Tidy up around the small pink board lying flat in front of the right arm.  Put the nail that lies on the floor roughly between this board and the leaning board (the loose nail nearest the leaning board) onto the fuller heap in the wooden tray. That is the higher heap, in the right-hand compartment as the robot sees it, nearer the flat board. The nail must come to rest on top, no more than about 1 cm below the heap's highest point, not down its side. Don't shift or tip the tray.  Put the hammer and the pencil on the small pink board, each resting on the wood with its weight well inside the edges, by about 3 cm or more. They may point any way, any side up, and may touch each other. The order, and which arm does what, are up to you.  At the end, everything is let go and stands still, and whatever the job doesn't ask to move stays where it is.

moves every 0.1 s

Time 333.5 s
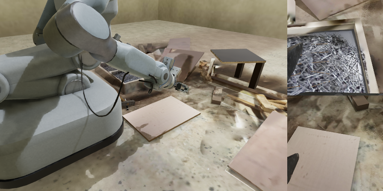C530 R546616462548558566581500441102e457523357 L484618589566563542551505414102e350561520

R497502504500499500500e501502501
R488508514500496502500e503508503
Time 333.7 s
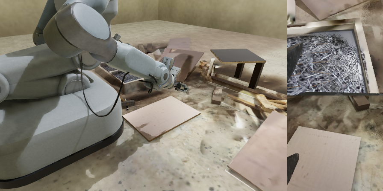C530 R545617463547558567582500442101e457524357 L484618589566563542551505414102e350561520

R475516529500491504500e506517507
R462522543500486505500e509525511
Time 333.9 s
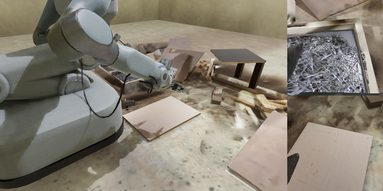C530 R539620470540560570586502449101e458528359 L484618589566563542551505414102e350561520

R451526554501483505500e513531515
R441528562501479506500e517536519
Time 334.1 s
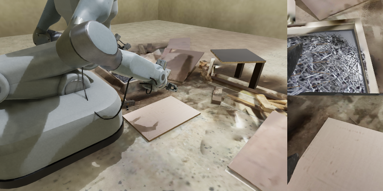C530 R528626481528561574592506461101e461534362 L484618589566563542551505414102e350561520

R432528566499475506500e521539524
R428525566498472504500e526539528
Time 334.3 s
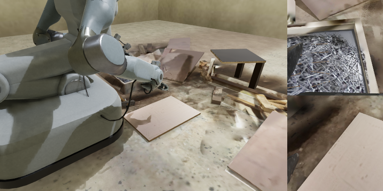C530 R514632494511563577597509479101e465541367 L484618589566563542551505414102e350561520

R424522562498471503500e530537531
R425521553496470502500e534534533
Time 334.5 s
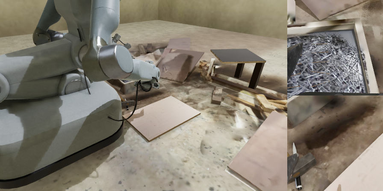C530 R499636506494565576599510499101e472548373 L484618589566563542551505414102e350561520

R429521542495469499500e536531535
R438520531494470497500e537526536
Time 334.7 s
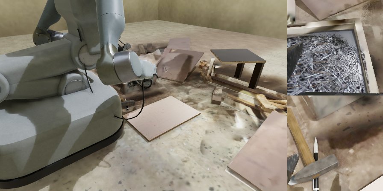C530 R485641513479568570597509521101e479554379 L484618589566563542551505414102e350561520

R447520519493472495500e536521535
R459519511493474494500e534516533
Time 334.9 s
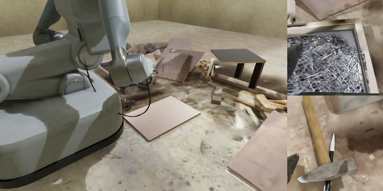C530 R475645516469573561592507539101e485558386 L484618589566563542551505414102e350561520

R470518504493478493500e531511530
R481516500494482493500e526507525
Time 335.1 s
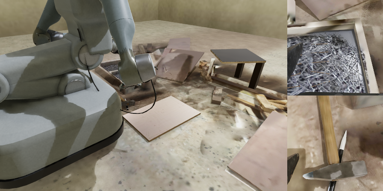C530 R470648517464577553586505551101e491560391 L484618589566563542551505414102e350561520

R488513498495487495500e520504519
R495508498497492497500e512502512
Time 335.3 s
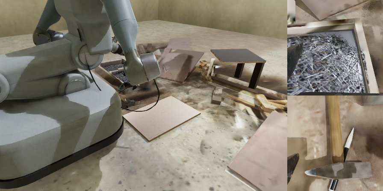C530 R468650517463579548582504557101e494561394 L484618589566563542551505414102e350561520

R498504499499497498500e505501505
hold
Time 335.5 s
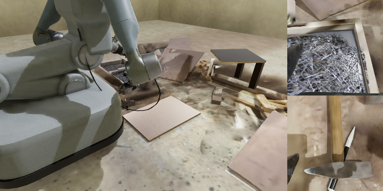C530 R468651517463580546581503559101e496561395 L484618589566563542551505414102e350561520

hold
hold
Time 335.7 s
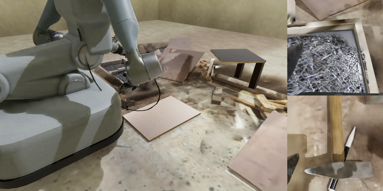C530 R467651516463580546581503559101e496561395 L484618589566563542551505414102e350561520

hold
R498510502500500500469
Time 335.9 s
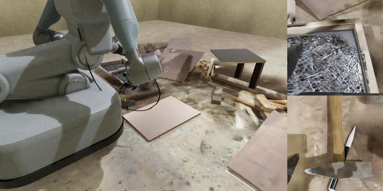C530 R467652517463580546581503559098e495561396 L484618589566563542551505414102e350561520

R495521504500500500469
R494528504499499500460
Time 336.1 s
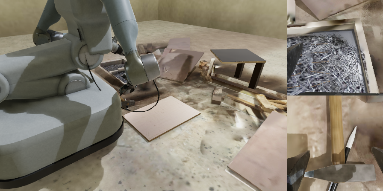C530 R466656518463580546580503559073e494563398 L484618589566563542551505414102e350561520

R494528503499499500464
R497524503500500500475
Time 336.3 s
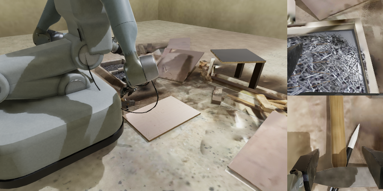C530 R465660518463581546580503560055e493564400 L484618589566563542551505414102e350561520

R497519502500500500488
R498514501
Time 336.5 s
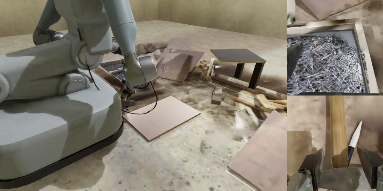C530 R464664519463581546580503560043e492565401 L484618589566563542551505414102e350561520

R497511502
R498510502
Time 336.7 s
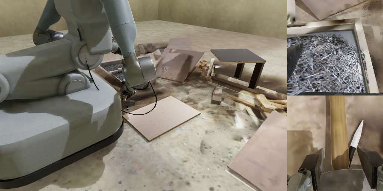C530 R464666519463581546580503560043e492566402 L484618589566563542551505414102e350561520

R499509502
R499508502
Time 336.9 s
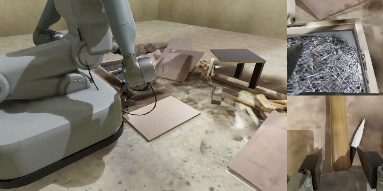C530 R464668519463581546580503560043e491566403 L484618589566563542551505414102e350561520

R499507502
R498507501
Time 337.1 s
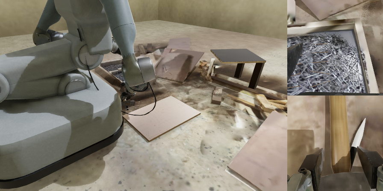C530 R463669520463581546580503560043e491567404 L484618589566563542551505414102e350561520

R499506501
R500504501500500500460
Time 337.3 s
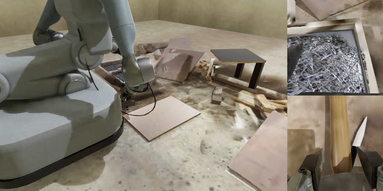C530 R463670520463581546580503560038e491567404 L484618589566563542551505414102e350561520

R500501501500500500460
R500500501500500500467
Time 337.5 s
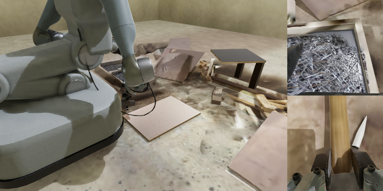C530 R463670520463581546580503560024e491567405 L484618589566563542551505414102e350561520

R500500501500500500476
R500500501500500500476
R500500501500500500476
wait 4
R501489499
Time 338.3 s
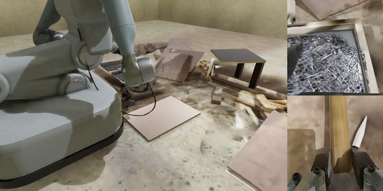C530 R463670519463581545580504560024e491567404 L484618589566563542551505414102e350561520

R503477498
R512465486
